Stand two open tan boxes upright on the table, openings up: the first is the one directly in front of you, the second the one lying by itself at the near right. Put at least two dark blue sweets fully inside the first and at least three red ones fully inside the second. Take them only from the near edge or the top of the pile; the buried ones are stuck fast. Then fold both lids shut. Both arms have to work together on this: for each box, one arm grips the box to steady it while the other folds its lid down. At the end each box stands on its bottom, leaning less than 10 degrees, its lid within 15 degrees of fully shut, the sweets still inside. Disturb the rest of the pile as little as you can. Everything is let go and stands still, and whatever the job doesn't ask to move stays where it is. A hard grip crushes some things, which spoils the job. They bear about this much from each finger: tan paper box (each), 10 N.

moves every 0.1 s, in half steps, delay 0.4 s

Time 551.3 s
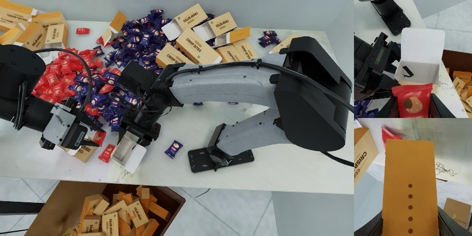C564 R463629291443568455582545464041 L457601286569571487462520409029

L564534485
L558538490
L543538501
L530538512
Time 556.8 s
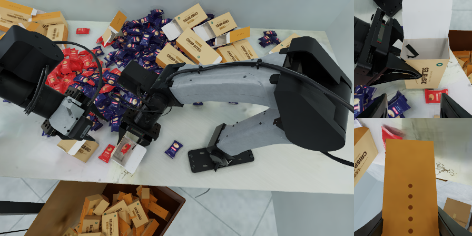C564 R463629291443568454582545464041 L453604294557581486451519415050

L417520560518518527500
L417518560518520525500
L417514560518520525500
L415514559518520527500
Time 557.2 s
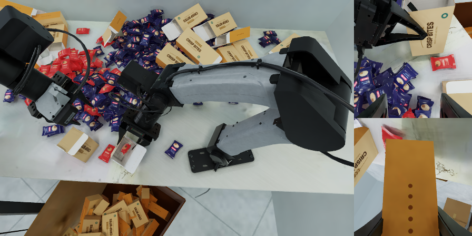C564 R463629291443568454582545464041 L442606305549586489443522421050

L415514557518520527500
L415516557518520527500
L414518557518520527500
L415516559518520527500
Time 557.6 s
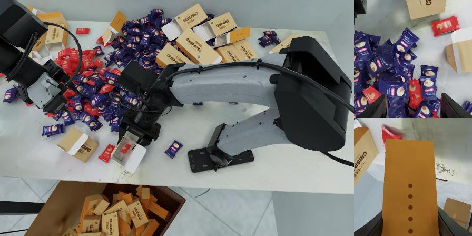C564 R463629291443568454582545464041 L431608315540591493435523427050

L415514559517518529500
L418512556515518529500
L426510547514518526500
L433510539511516523500
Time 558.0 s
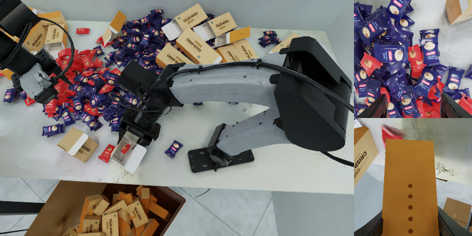C564 R463629291443568454582545464041 L421611325532595498428523435050

L440506532509514521500
L448504526508512518500
L455502522506510518500
L464500512504506516500
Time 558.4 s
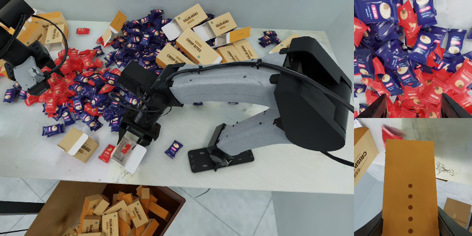C564 R463629291443568454582545464041 L411614335523597504421521442050

L469500509503504513500
L469502507501504513500
L467502508501504513500
L467502510501502513500
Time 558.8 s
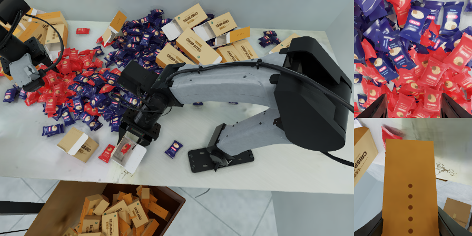C564 R463629291443568454582545464041 L406615340518598508417520447050

L468502511501502513500
L471500509501502513500
L474498504501502511500
L478496499499502510500
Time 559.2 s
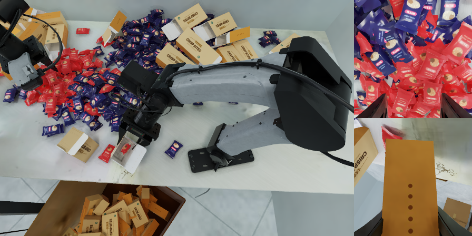C564 R463629291443568454582545464041 L404615342516598509416519449050

L481496495500500508500
L483496496498500508500
L481496495498498508500
L483496496498498508500
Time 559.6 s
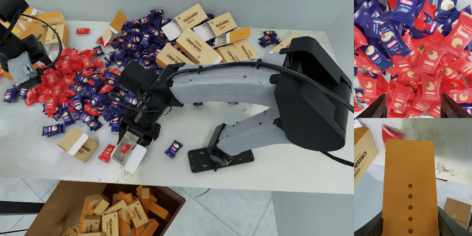C564 R463629291443568454582545464041 L402616343515598510415518451050

L484496496498498508500
L489496495
L493498496
L495502497
hold
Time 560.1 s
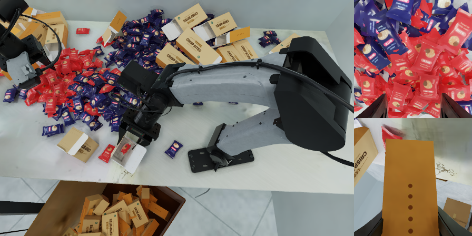C564 R463629291443568454582545464041 L401616343513599510414516451050

hold
hold
hold
L500518492502504499492
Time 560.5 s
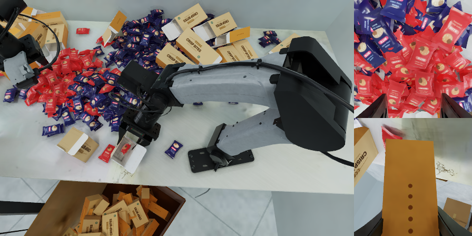C564 R463629291443568454582545464041 L400615343511599509414514451050

L498536483504508499492
L499548479504510499495
L505532489512510495500
L515514506517508490500
L517512513517506490500
L521512516515504491500
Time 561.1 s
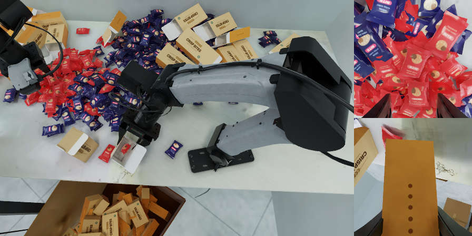C564 R463629291443568454582545464041 L398622340508600505413509451043

L520514511512504493500
L516506508510504494500
L514512503507504496500
L512512501505504497500
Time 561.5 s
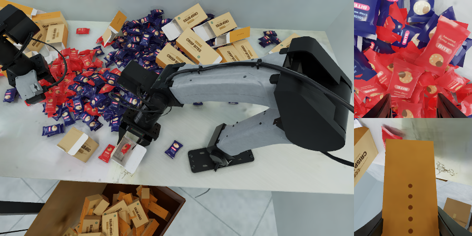C564 R463629291443568454582545464041 L397630340508599506412510453043

L511516499505504497500
L511516499
L511520499
L511516499
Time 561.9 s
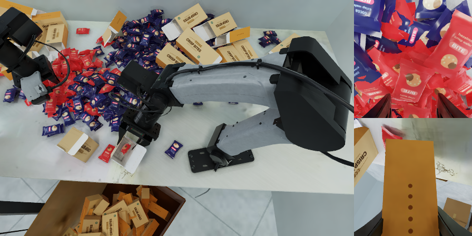C564 R463629291443568454582545464041 L399632341510599510413514453043

L511518497
L509522496
L508520494
L508516494
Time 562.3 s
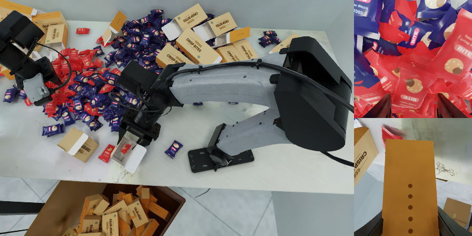C564 R463629291443568454582545464041 L399634342511599511413515454043

L508512494
L508510494
L506510493
L506510493
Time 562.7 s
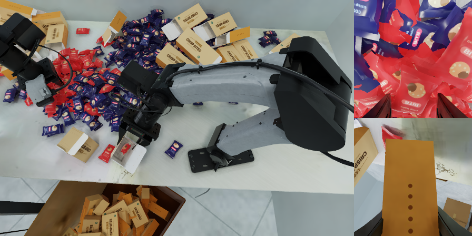C564 R463629291443568454582545464041 L399635342512599511413516454043

L506508493
L503506497
hold
hold
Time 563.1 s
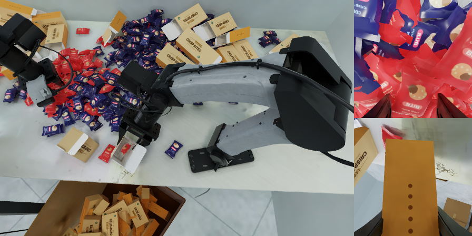C564 R463629291443568454582545464041 L400636342512599512412516454043

hold
hold
L498500500500500502481
L498500500500500502481
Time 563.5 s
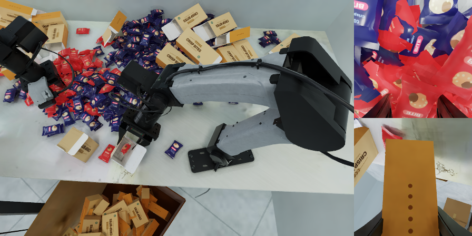C564 R463629291443568454582545464041 L400637342512599512412516455043

L498500500500500500489
L499498498498500500494
L500498498498500500494
L500498498500500500494
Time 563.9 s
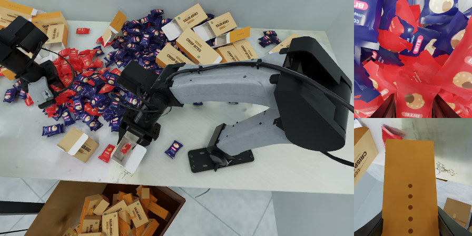C564 R463629291443568454582545464041 L400637342512599512412516455032

L500498498498500500504
hold
R500502498496498499500 L501496488
R499502496492498500500 L503496478
R500502494485494500500 L503476478
R500500494483492502500 L501456478
R498500493481492501500 L513432466493494494500
R499496489481490503500 L527410457488488491500
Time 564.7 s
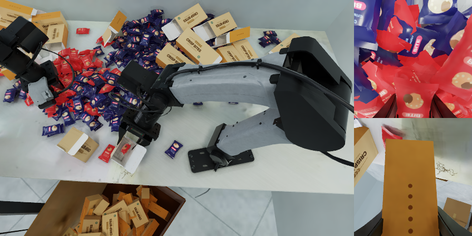C564 R463629291443568454582544464041 L400637342511599511412515456030

R499494489483490502500 L534406463491484485500
R501494490483490502500 L549414454486478480500
R501496490483490502500 L554432439479472476500
R502496490485492502500 L553444443479474478500
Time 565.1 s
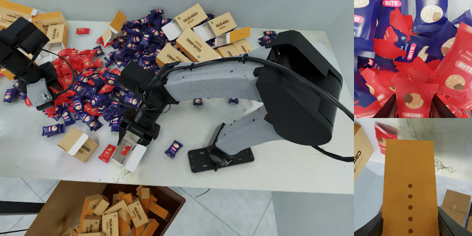C564 R463630291444564447583541462041 L401635339509599508411512455030

R505498489483492502500 L562444441475470475500
R504496491483492502500 L569442441474468473500
R502496490484492500500 L563448448478470474500
R502496490484494500500 L568452443474470473500
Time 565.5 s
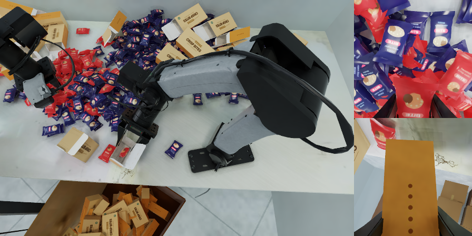C564 R462630290446560441584539462041 L407627333514599502416514448030

R504496491485494500500 L570450441472468472500
R504496491485494500500 L566448451476470473500
R504496493488496499500 L571444448476468473500
R504496493488496499500 L575440447474468471500
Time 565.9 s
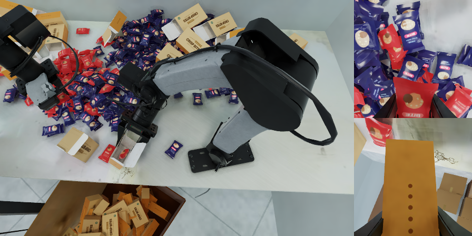C564 R462630289447556436585537462041 L416622325523597494424514437030

R506496493490496499500 L569442454476470471500
R505498495492498500500 L576434453477470469500
R505498495494498499500 L580430452477468467500
R505498495494498499500 L575430457479470468500
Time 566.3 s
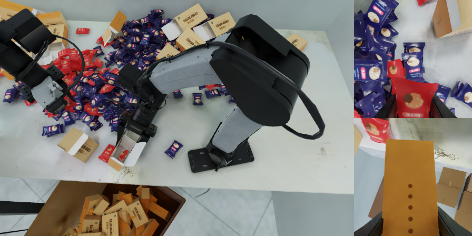C564 R461630289448552432586536463041 L424619317531594485433510426030

R505498495 L578424452480470466500
R503498497 L579422450476468463500
L569428456480472466500
L571430454478472466500
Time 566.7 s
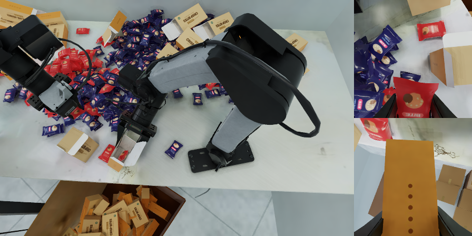C564 R462630289449551431586536463041 L433617310539590478444504417030

L570430458479472468500
L565432465481474468500
L560432468483478469500
L552432474486480472500
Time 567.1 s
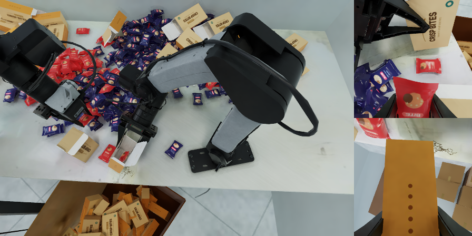C564 R462630288450550429586534463041 L442613302549583475456500410030

L545434478488484472500
L540436481490486473500
L531440485494490476500
L528440488496492476500
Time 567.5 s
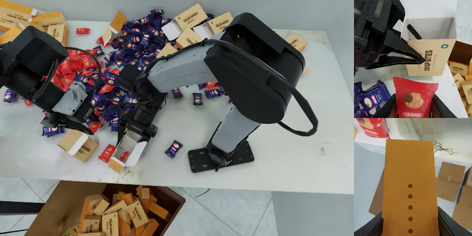C564 R462630288450550429586534463041 L449611297557578474466494406030

L528440488498494477500
L526440486497494479500
L527440484497494479500
L525440484497494479500
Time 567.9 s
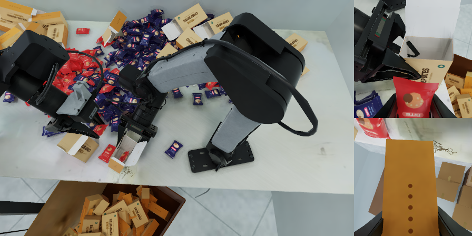C564 R462630288450550429586534463041 L453609294562574474472490405030

L519442488499496479500
L516444494501498480500
L513446497501498480500
L511446497503500480500
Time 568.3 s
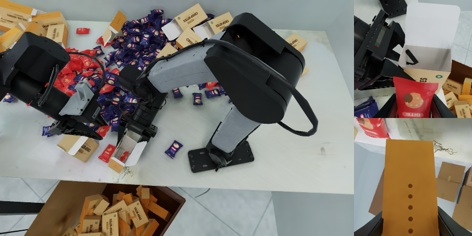C564 R462630288450550429586534463041 L455608293564572474475488404030

L509448496503500480500
L509446496503500480500
L509452496502500484500
L509466498503500488500
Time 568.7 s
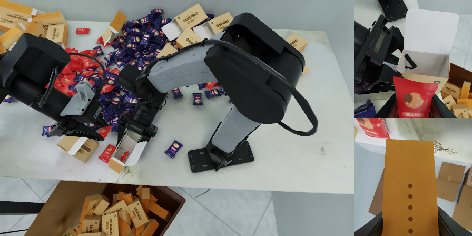C564 R462630288450550429586534463041 L456608292565571474476487404030

L506488500
L504500501
L502504500
L500504500
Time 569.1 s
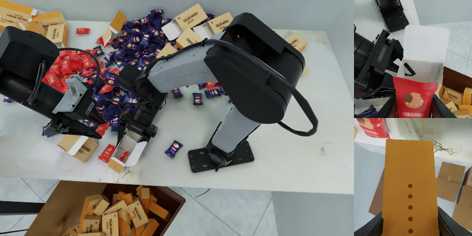C564 R462630288450550429586534463041 L457602292570567475476490404030

L500506498
L500504500
L500504500
L500504502
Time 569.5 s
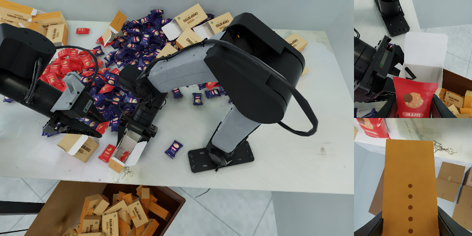C564 R462630288450550429586534463041 L457601292571566476476491403030

L500504502
L500504502
L500504502
L500504502
L500504502
L500504502
L500504502
L500504502
L500504502
L512494501499498496500
L527482499499494489500
L547478495498492483500
L562476491499490481500
L569492487500492485500
L569510488501492490500
L566522492500492494500
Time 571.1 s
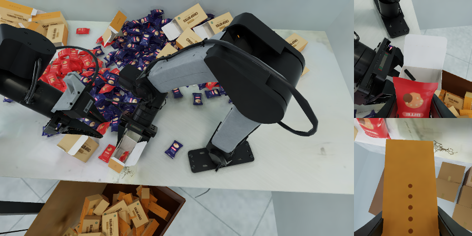C564 R462630288450550429586534463041 L459600291573564476476490403030

L559522494501492494500
L541524500501494494500
L526526504504494493500
L510530509503494495500
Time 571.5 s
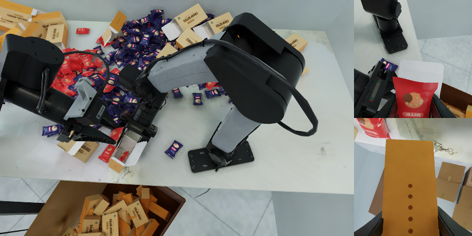C564 R462630288450550429586534463041 L467600287576560476477491403030

L498542508503496497500
L498530508
L498518508503496495500
L500508508504496493500
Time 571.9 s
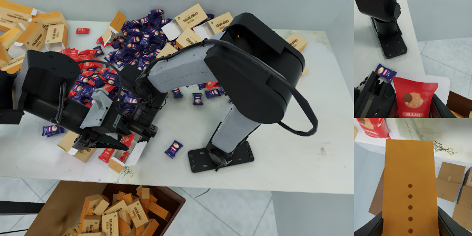C564 R462630288450550429586534463041 L472604286577559477478491403030

L498508508504498493500
L496504507503498495500
L498500508504498493500
L496498507504498493500
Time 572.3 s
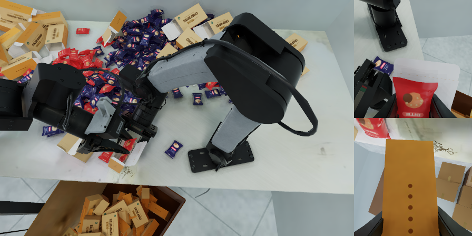C564 R462630288450550429586534463041 L471611285576560477478490403030

L494502507504498493500
L494500507504498493500
L496490507504498493500
L496488507503498495500
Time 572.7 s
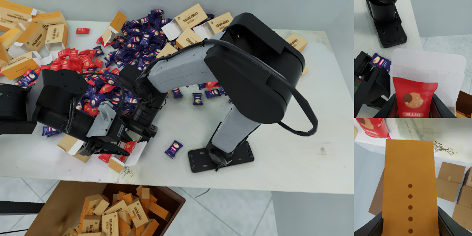C564 R462630288450550429586534463041 L470614285576561477479490403030

L494488507503498495500
L494486507503498495500
L494488507
L494488507
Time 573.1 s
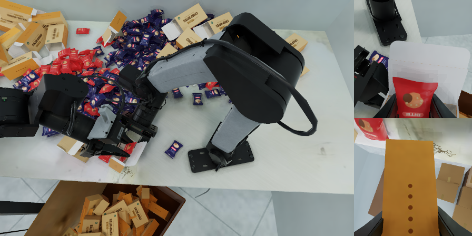C564 R462630288450550430586534463041 L470616285577560477478490403030

L494488507
L497488505
L499490504
L501494502
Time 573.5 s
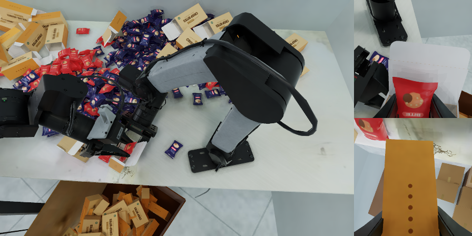C564 R462630288450550430586534463041 L470616285577560477478491403030

L501496502
hold
hold
L502498500500500500514
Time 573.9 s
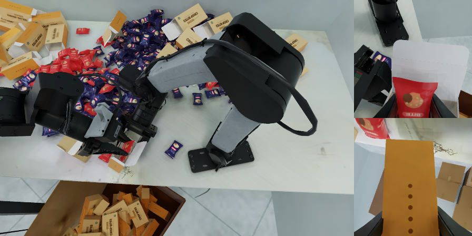C564 R462630288450550429586534462040 L469615286578559478479491403030

L502498500500500500509
L502498500500500500505
hold
hold
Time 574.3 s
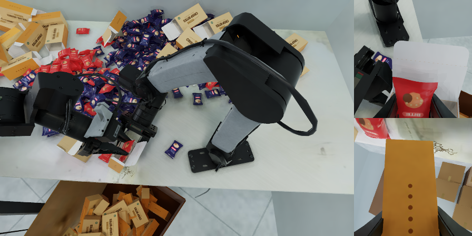C564 R462630288450550429586534462040 L469615286578559478479492403031

hold
hold
L495482505
L487466511501500504500
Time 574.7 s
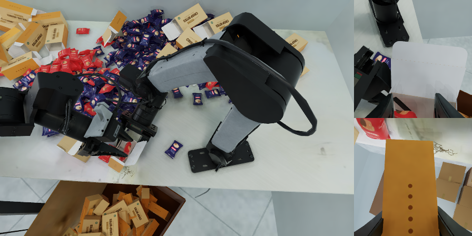C564 R462630288449550430586534462040 L469615286578559478479492403039

L472434520502500515500
L458406527504500526500
L439424530499486529500
L419472525491474535500
L404534521482462539500
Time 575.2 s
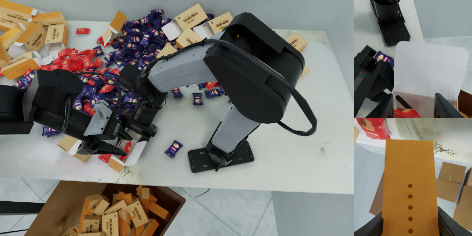C564 R462630288449550430586534462040 L469613287577560479480491402039

L409556525476454537500
L414556530475450533512
L421542534479446526512
L423532534480446522507
